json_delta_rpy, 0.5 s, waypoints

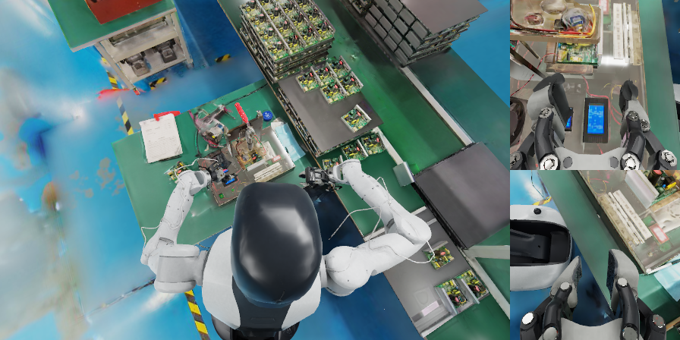R 376 -202 223, -1 81 -59, 100 1 0, 31. L 432 146 179, 44 -73 -52, -84 -54 5, 61. Camera 77 23 1299, 31 0 -95, 3 -100 1

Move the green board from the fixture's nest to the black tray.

{"right": {"position": {"x": 0.1, "y": 0.1, "z": 0.1}, "grip": 0.27}, "left": {"position": {"x": 14.8, "y": -40.9, "z": -45.7}, "rotation": {"roll": 2.2, "pitch": -1.9, "yaw": -2.6}, "grip": 0.50}}
